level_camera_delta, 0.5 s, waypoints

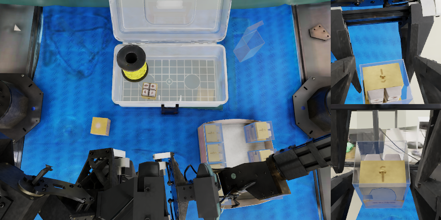R -72 452 -77, -99 -12 -12, -12 1 99, 51. L -57 420 -74, 40 91 -13, 3 -16 -99, 56. Camera 678, 0 98 20, 100 0 0

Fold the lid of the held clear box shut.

R500500500500500500489 L480484497516489480501
